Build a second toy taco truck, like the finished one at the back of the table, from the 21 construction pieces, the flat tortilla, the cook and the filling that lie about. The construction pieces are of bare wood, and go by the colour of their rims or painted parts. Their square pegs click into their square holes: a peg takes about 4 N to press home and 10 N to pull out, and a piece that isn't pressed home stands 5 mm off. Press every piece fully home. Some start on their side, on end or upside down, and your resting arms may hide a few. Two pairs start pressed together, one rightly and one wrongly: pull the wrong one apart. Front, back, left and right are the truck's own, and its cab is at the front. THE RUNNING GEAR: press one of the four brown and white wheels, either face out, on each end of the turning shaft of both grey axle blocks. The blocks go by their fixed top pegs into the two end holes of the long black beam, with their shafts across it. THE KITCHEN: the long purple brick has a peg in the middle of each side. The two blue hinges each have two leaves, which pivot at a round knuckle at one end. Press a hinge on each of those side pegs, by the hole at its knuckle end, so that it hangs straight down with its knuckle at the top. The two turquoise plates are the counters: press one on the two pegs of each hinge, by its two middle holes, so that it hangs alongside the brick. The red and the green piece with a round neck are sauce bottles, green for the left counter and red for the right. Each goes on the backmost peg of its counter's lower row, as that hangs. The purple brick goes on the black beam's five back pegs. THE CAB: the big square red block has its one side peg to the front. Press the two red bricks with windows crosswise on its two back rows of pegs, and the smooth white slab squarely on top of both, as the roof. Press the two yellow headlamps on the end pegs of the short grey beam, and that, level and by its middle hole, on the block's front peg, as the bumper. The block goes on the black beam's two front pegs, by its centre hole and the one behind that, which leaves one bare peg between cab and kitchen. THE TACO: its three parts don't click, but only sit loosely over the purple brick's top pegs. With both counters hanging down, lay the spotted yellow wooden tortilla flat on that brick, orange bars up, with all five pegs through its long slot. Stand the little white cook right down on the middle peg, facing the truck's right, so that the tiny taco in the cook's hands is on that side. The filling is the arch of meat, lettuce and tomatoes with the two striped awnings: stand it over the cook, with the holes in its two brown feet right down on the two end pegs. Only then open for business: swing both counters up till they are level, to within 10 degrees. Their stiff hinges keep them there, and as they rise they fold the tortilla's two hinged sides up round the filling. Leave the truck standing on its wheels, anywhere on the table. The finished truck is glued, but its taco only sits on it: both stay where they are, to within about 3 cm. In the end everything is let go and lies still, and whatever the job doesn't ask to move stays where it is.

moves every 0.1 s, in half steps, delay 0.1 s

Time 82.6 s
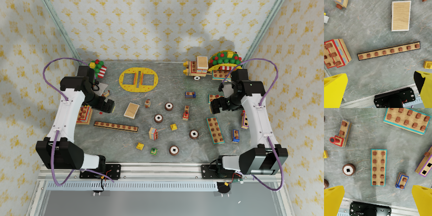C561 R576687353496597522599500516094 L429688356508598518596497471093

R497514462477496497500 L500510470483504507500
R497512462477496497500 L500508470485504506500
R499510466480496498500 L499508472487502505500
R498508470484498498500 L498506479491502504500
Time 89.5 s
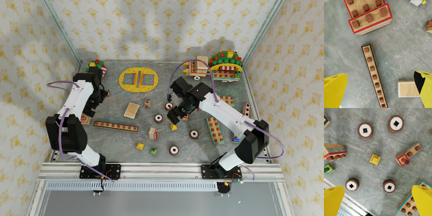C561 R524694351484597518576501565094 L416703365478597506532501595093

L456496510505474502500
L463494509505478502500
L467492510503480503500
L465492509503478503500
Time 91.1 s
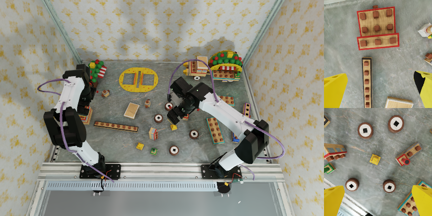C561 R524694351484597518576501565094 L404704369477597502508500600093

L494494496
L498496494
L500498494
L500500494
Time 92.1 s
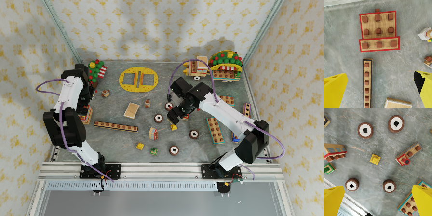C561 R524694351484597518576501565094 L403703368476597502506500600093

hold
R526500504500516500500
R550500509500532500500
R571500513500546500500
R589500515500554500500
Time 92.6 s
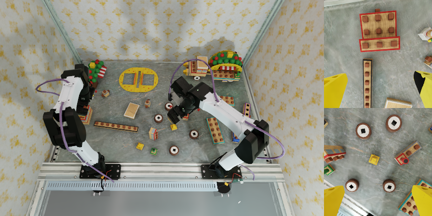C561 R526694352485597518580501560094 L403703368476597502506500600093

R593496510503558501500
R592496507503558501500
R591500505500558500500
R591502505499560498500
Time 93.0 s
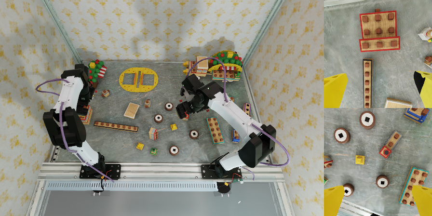C561 R538693355490597523593501536094 L403703368476597502506500600093

R593504504497560499500
R593504500497558499500
R593502500499558498500
R592502498499558498500
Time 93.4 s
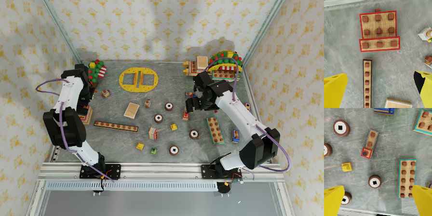C561 R550694359497597525600501509094 L403703368476597502506500600093

R592502496499558498500
R592504496497558499500
R591504494497558499500
R589504495497558499500
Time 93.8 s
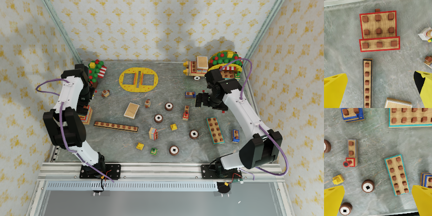C561 R563693361504597525598501481094 L403703368476597502506500600093

R587504496497558499500
R585502496497558499500
R585502501497558497500
R584502504497558497500
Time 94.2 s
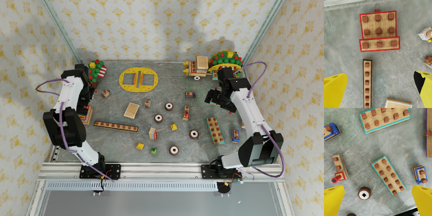C561 R576694362510597522589501454094 L403703368476597502506500600093

R585500505499558498500
R585500505499558498500
R561498500499542498500
R554500499497538499500
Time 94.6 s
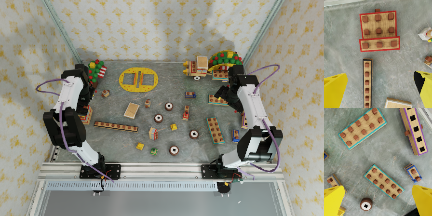C561 R588694365516597519573501432094 L403703368476597502506500600093

R550500496497536499500
R556500498497538497500
R543500495497530497500
R537500491497526497500
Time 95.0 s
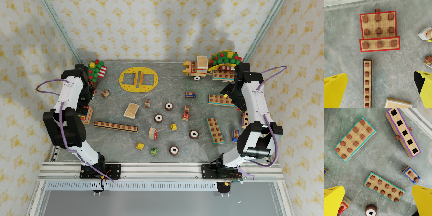C561 R595694366519597516561501421094 L403703368476597502506500600093

R535500490497524499500
R537500491497524499500
R534500492495522498500
R531500491495520498500
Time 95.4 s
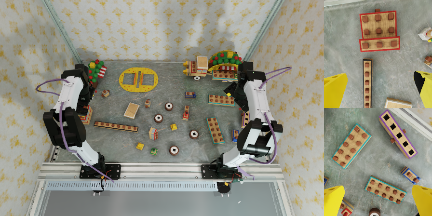C561 R598694367520597515554502416094 L403703368476597502506500600093

R530500489495520498500
R532502489497520497500
R527500486497516497500
R521502487495512498500
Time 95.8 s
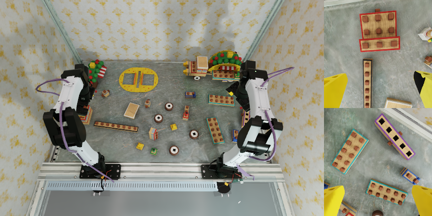C561 R601694367521597513548501412094 L403703368476597502506500600093

R517500489496510500500
R515500489496508500500
R514502487496508500500
R513502486496508500500
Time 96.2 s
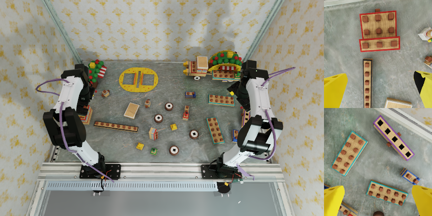C561 R602694368521597513546501411094 L403703368476597502506500600093

R510502487497506499500
R507502491
R502500495
R502502495
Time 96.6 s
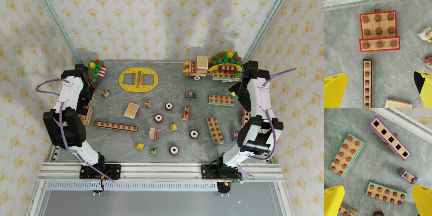C561 R603694366522597511544500410094 L403703368476597502506500600093

R500502496
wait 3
R469506498496488502464
R439510500493478505464
R426510499493472505482
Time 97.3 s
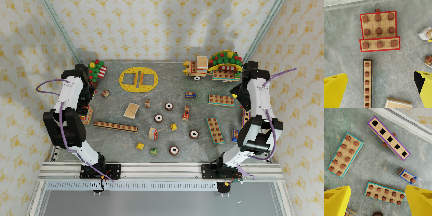C561 R603694366522597510545499410067 L403703368476597502506500600093

R409512501492466508500
R406512499492464508500
R410510497493466509500
R405514497491464510500
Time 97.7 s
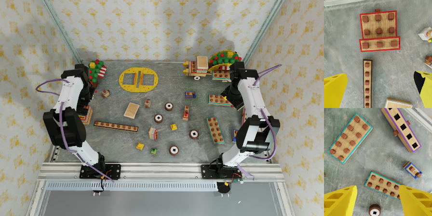C561 R591696367520598510558496418058 L403703368476597502506500600093

R403516496490464513500
R406518494490464513500
R404524495488464512500
R402530494486462513500
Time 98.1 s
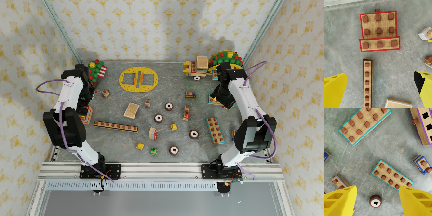C561 R578697367516598511570497428058 L403703368476597502506500600093

R404530495483462511500
R403530496484462513500
R402530498486462513500
R404524499488462514500
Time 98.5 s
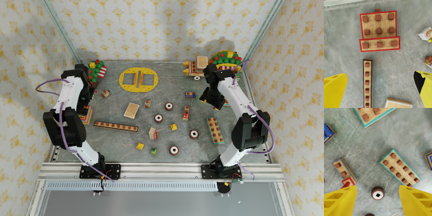C561 R565701367511599507581495441058 L403703368476597502506500600093

R399522503490462513500
R396522507491460515500
R402520509493462514500
R406530509494462516500
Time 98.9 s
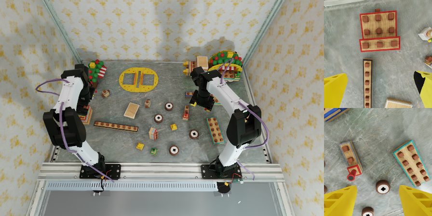C561 R553706366509600502589493456058 L403703368476597502506500600093

R415536510494464516500
R419538515496466517500
R428532515498470516500
R443530515502478514500
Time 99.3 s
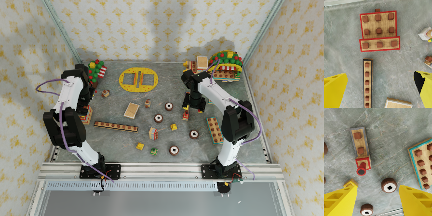C561 R544711365506600497595493469058 L403703368476597502506500600093

R456530514504484514500
R465532510503488512500
R469530504500490511500
R471528504499490509500
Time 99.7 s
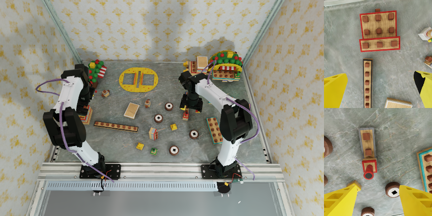C561 R542714367504600499596495473058 L403703368476597502506500600093

R470528506499490509500
R471532504499490509500
R473534503497492508500
R472534501497492508500
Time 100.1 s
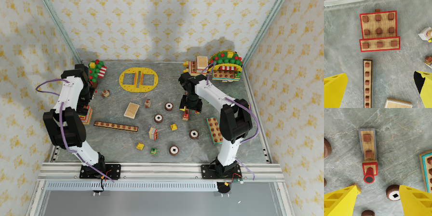C561 R541717367504600499596496473058 L403703368476597502506500600093

R473528503499492509500
R472522501499492509500
R472518501499492509500
R473512503499492509500
